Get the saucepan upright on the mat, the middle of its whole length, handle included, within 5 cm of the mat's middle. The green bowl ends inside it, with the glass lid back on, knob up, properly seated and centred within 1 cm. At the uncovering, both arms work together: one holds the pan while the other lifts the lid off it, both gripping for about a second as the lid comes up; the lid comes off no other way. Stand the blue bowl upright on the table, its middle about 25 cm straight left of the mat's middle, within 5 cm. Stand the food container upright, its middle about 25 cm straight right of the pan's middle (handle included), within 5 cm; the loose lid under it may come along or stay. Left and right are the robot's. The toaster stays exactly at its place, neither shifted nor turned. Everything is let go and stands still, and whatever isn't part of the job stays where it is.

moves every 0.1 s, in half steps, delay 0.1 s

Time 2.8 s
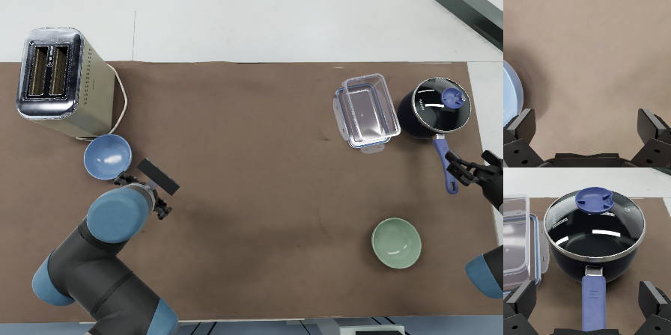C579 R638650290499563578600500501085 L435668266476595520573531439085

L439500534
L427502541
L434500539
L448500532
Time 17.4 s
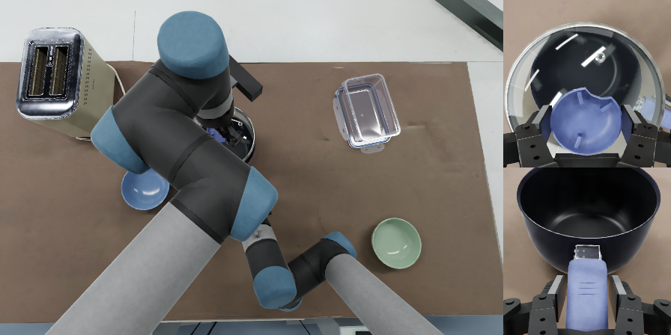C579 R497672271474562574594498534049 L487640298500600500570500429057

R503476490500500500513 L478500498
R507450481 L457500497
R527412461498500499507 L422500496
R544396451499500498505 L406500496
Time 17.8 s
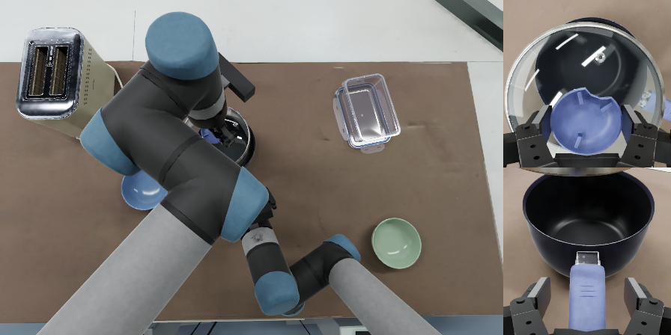C579 R499665268474561575594498534062 L481640298500600500570500429057

R585426450486498498508 L390500494
R616468458473496499500 L390500494
R646506464463496499505 L388500493
R650510463463496499500 L388500495
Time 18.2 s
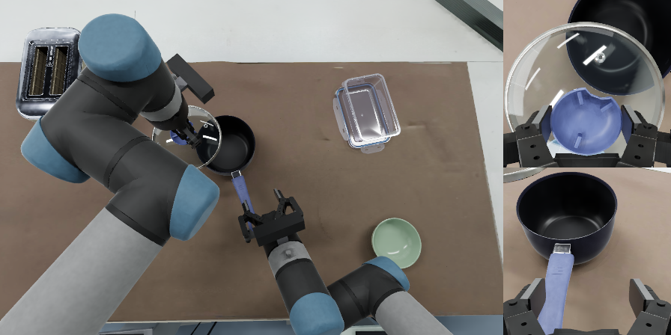C579 R517655260473571566593503536070 L461640297500600500570500429057

R657516462465496499500 L390502494
R657516462465494499500 L392502494
R657516462465494499500 L414502496
R655514462465494499500 L433500497
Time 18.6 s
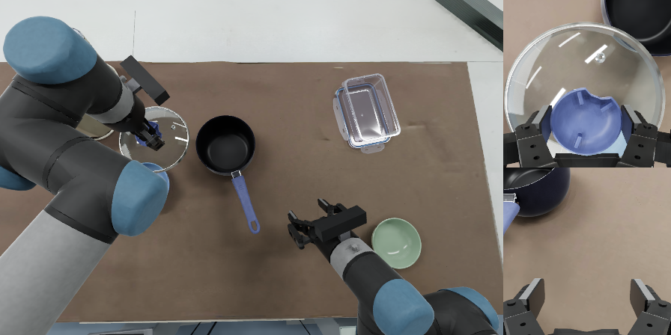C579 R545657254472583548592510537072 L442639296500600500570500429057

R655514462465496499506 L466502497
R655514462467496500506 L484502498
R655516462465496499508
R657512462467496500500
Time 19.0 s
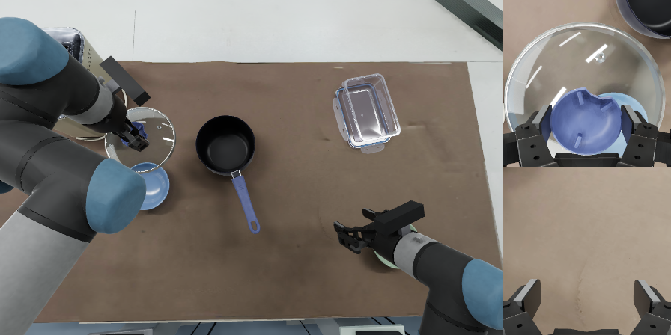C579 R573659247471591529591517537078 L438639295500600500570500429057

R656510464465496499500
R656510464467496500500
R656510466465494499500
R656510464467494500500
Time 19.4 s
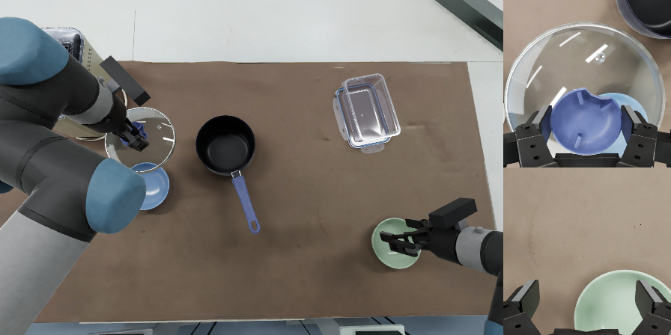C579 R601660241471595509590524535080 L438639295500600500570500429057

R639514468467496500505
R624518470467496500505
R582534480479498501505
R553544487489498501500
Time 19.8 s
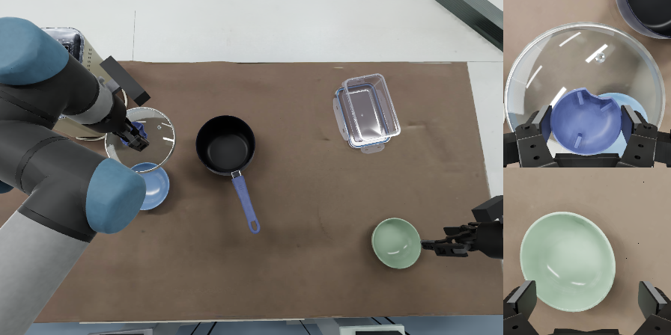C579 R624663236472595490590530532085 L438639295500600500570500429057

R519536492
R507518496
R499506496
R499506496
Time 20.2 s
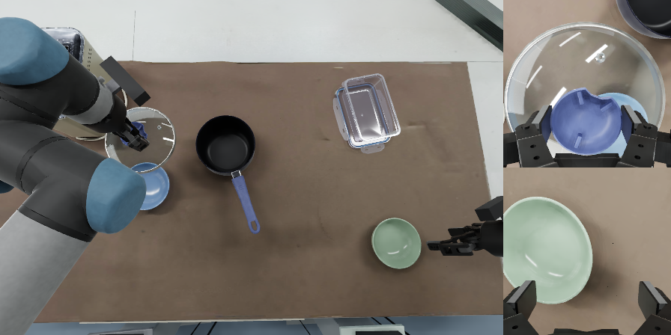C579 R626667235472595490590530532085 L438640295500600500570500429057

R499506496
R499504498
hold
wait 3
R495524503500500500463
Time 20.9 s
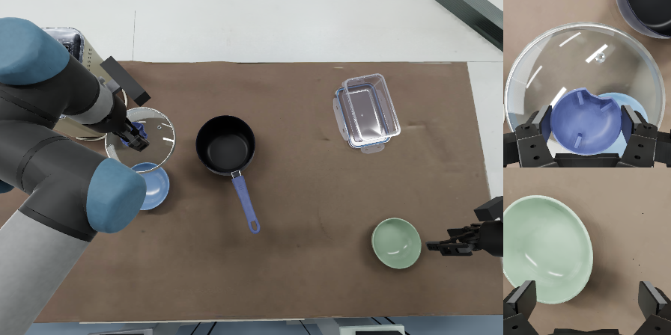C579 R626667235471595489589531532085 L438640295500600500570500429057

R490546506500500500463
R486556505500500500460
R487548503500500500465
R488540499500500500477
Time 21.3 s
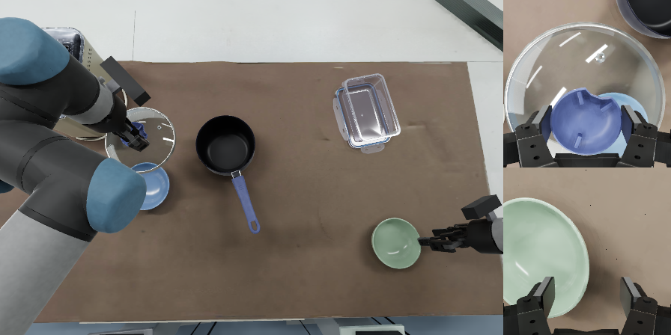C579 R624675235471595489590531532044 L438640295500600500570500429057

R488538499500500500488
R492522498
R496510501
R498500501502500501468
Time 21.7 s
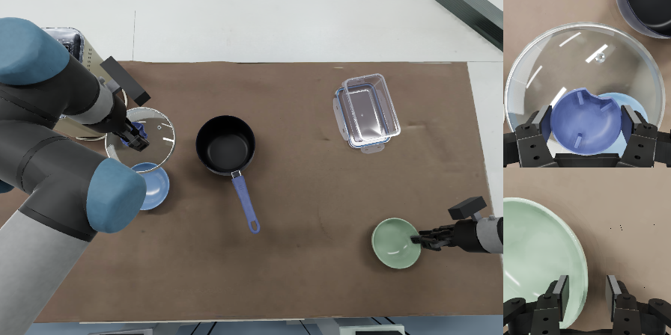C579 R623680235471595489590531532032 L438640295500600500570500429057

R498500501502500501468
R499498502502500501469
R501498502500500500483
R501498502500500500495
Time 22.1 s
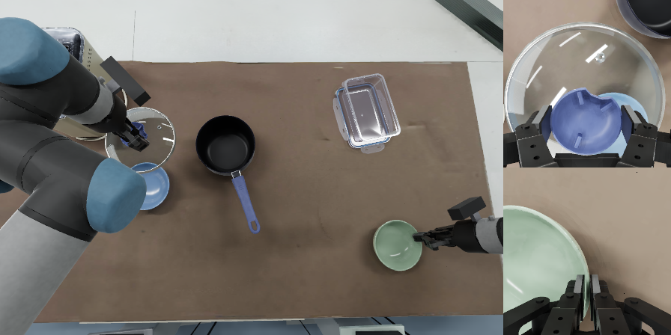C579 R623680235471595489589531532006 L438640295500600500570500429057

R501498502500500500494
R502498501500500500494
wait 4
R500476500
R500452500
R499434502
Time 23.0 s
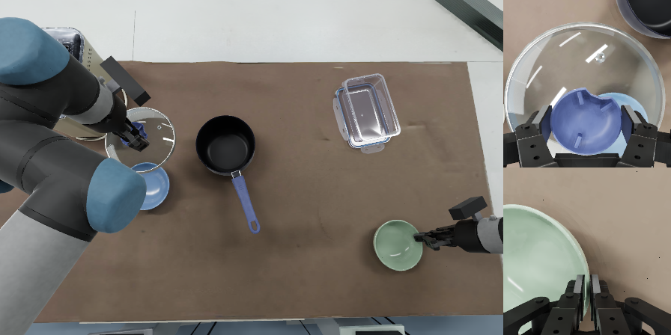C579 R623677235471595489589531532006 L438640295500600500570500429057

R499438502
R499462502
R500484500
hold
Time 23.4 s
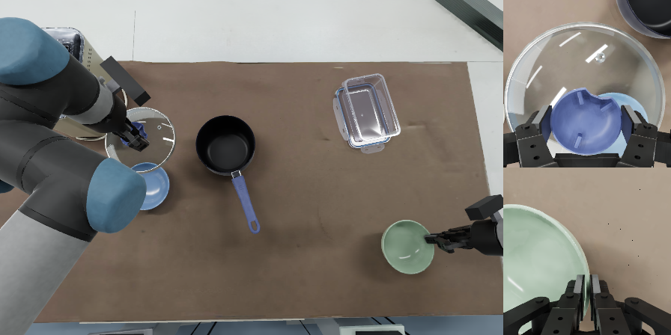C579 R623669235471595489589531532006 L438640295500600500570500429057

hold
R480488511501500496494
R460476520
R423456542504500491494
R403444553505500489494
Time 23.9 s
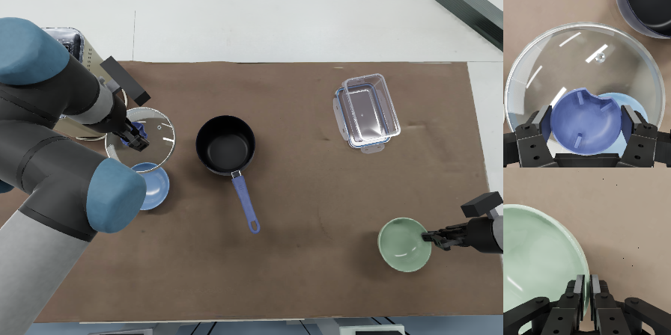C579 R617666238473596489590529532006 L438640295500600500570500429057

R384434565505500487494
R382432564505500487494
R376436565505500487494
R376440565505500487494
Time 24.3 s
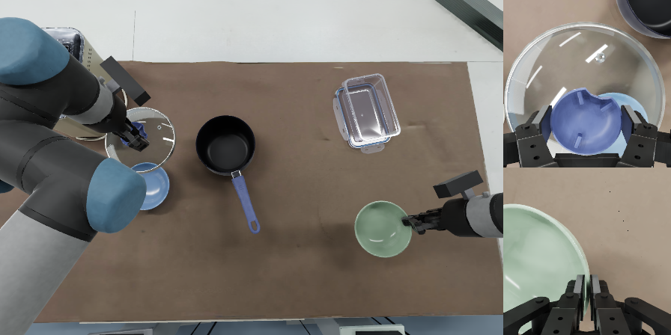C579 R596653250481598493592520533006 L438640295500600500570500429057

R373450568503500488494
R371454567503500488494
R368464569503500488494
R368470569503500488494
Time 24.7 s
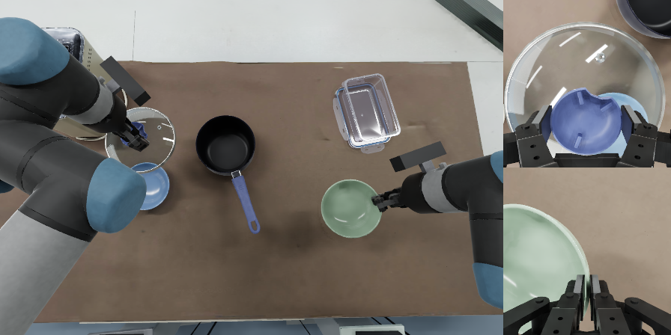C579 R570644264490599496594511534006 L438640295500600500570500429057

R368480571504500486494
R365484572504500486494
R364494570504500486494
R363500572503500488494
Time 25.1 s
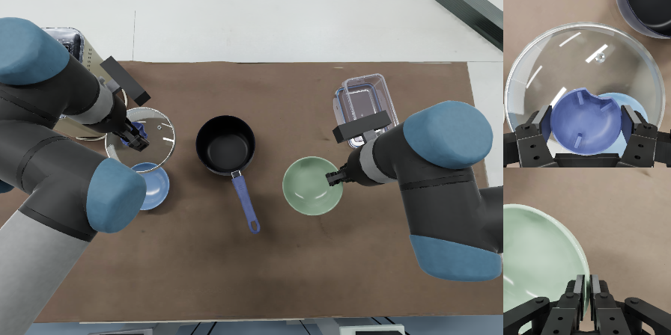C579 R549640275497600499594503534006 L438640295500600500570500429057

R364506570503500488494
R365506572503500488494
R364508570503500488494
R364508570503500488494
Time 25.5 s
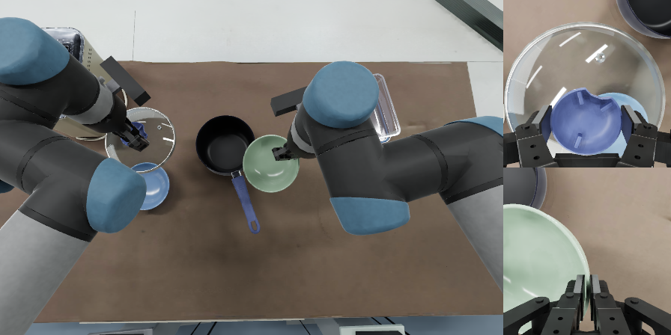C579 R522641290505600502594495534006 L438640295500600500570500429057

R369510567503500488494
R373508566503500488494
R402510551502500492494
R426508537502500494494
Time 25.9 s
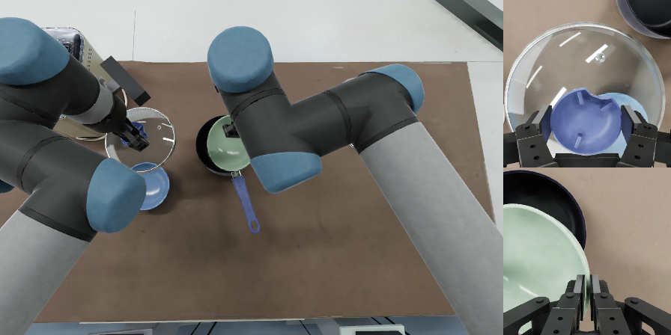C579 R502641300510599504594489533006 L438640295500600500570500429057

R467510516
R484506506
R499508498
R499506498
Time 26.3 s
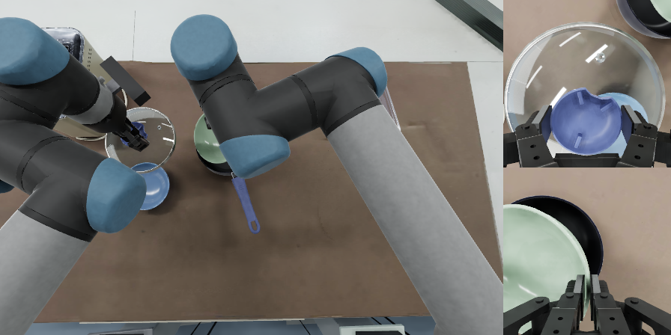C579 R498641303512599504594488533006 L438640295500600500570500429057

R498506499
R498506499
R498504499
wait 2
R507524496
R514546493
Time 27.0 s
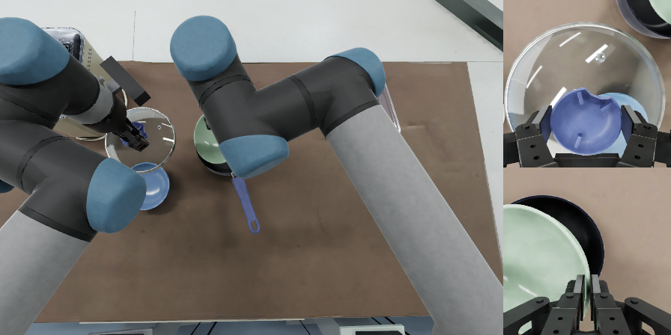C579 R498642302512599504593488533006 L438640295500600500570500429057

R512574495
R506582500
R501588502
R502588501
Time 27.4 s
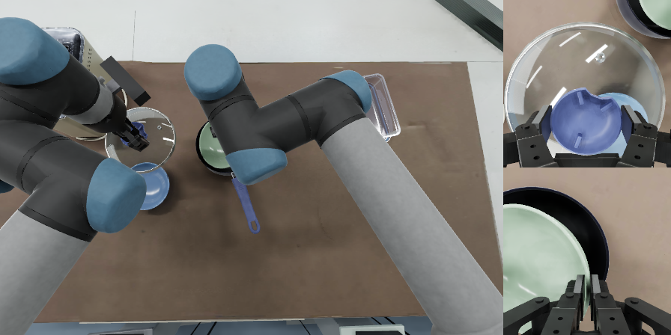C579 R500657302512599504593488533006 L438640295500600500570500429057

R502568501
R502550501
R502534501
R502534501
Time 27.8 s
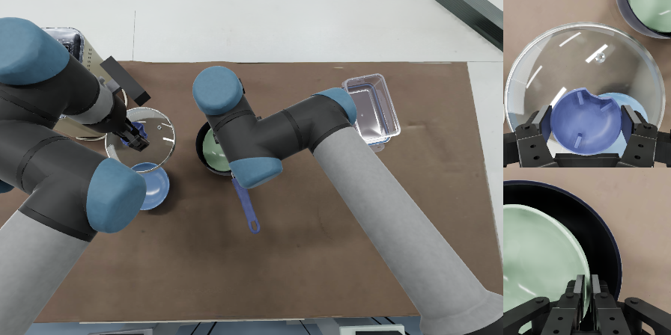C579 R500667302512599504593488533006 L438640295500600500570500429057

R502522499
R502512501
R502504501
hold
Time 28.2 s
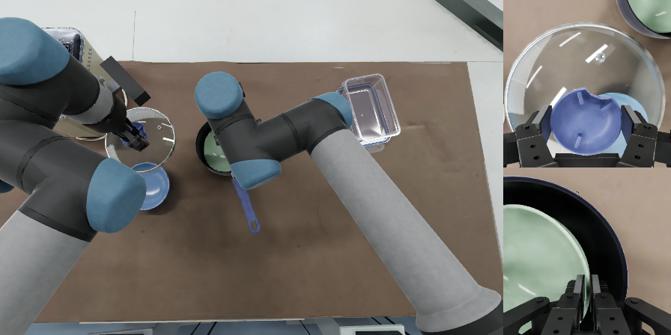C579 R500669302512599504593488533006 L438640295500600500570500429057

hold
hold
R502500501500500500516
R502500501500500500516
R502498501500500500516
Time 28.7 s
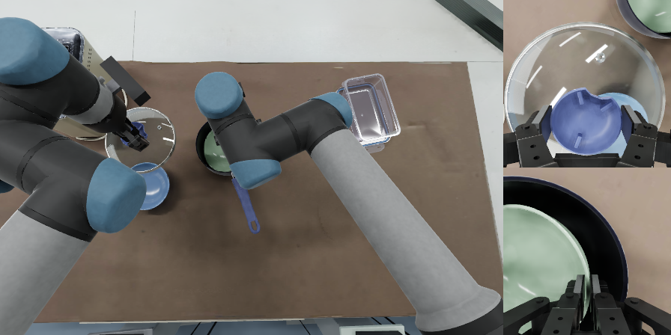C579 R500669302512599504593488533018 L438640295500600500570500429057

R502498501500500500507
R502474501
R502450501
R510414503
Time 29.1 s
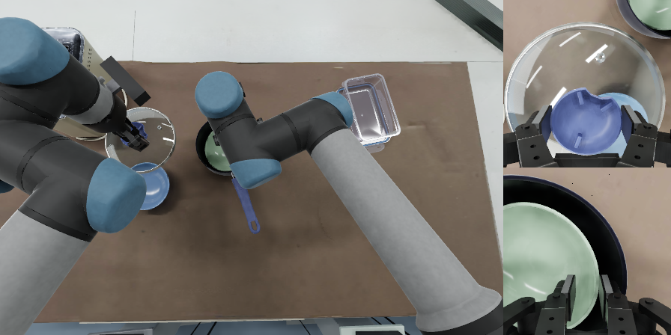C579 R500667301512599503593488533022 L438640295500600500570500429057

R517394506
R557414519501500504508
R591448530500502508508
R629484538499504510515
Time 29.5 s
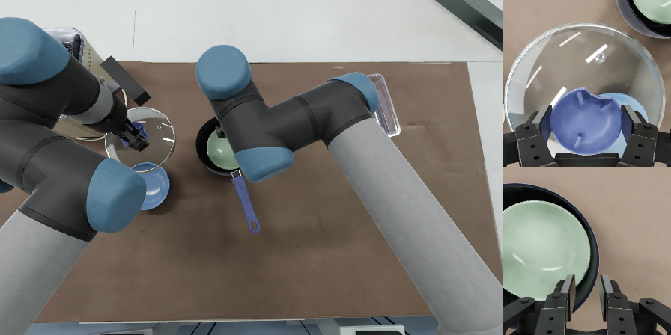C579 R508654304510599502594490533030 L438640295500600500570500429057

R634492539499506510508
R640500541497504510515
R640498541497504510508
R640500541497504510515
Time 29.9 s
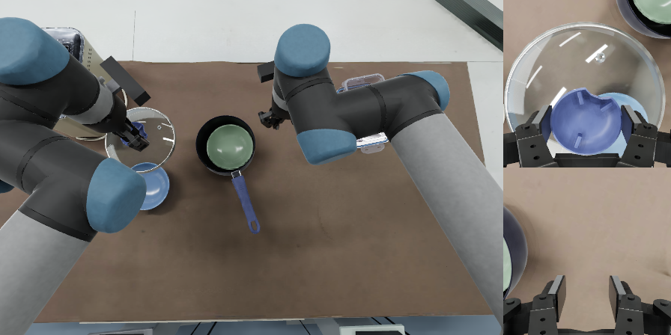C579 R533655311504600500595496531045 L438640295500600500570500429057

R641500539499506510508
R638500540499504512515 L520500501
R641500539499504510508 L543500503
R640500541499504510515 L578500504501500498490
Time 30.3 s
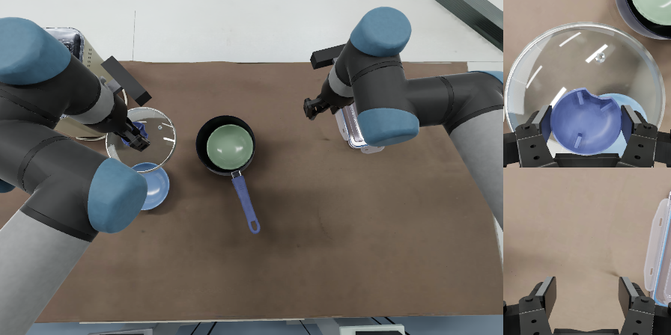C579 R558657319498600499596503528060 L441640296500600500570500429057

R641502539497504510508 L596500504
R638504540497504510515 L612500505
R640506541497504510508 L614500505501500498490
R634506539497504510514 L612500505
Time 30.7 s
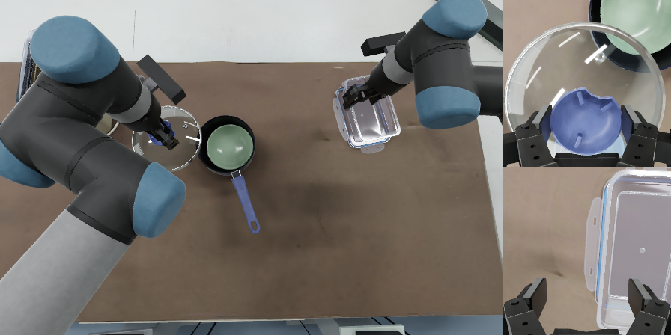C579 R583658325492600497596508525075 L459640297501600500570500429057

R629506538497504510507 L609500504499500496490
R598504530498504508509 L588500504
R573502521 L567500503
R534500511 L535500501
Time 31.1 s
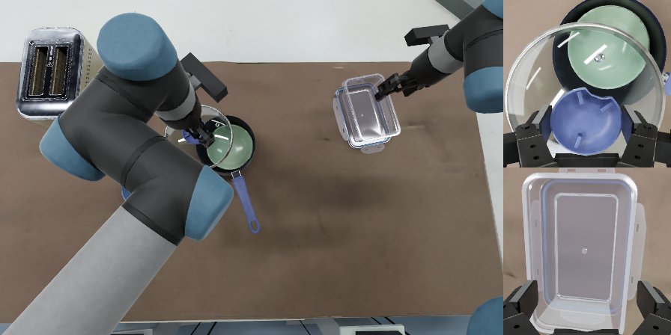C579 R602659331487599496596513523085 L475640298502600500570498429057

R515498506 L517500498
hold
hold
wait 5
R509518498500500500479 L518510503
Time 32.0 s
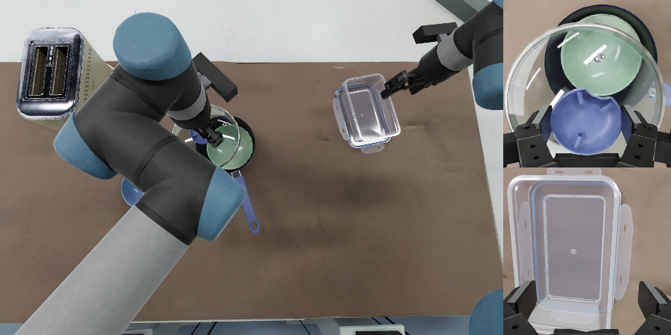C579 R604659332487599496596513523085 L477640298502600500570498429057

R519538497500502500479 L536518505
R528556497500504500460 L556538508
R530560497500504500468 L562550510
R519556497499502502472 L544558507
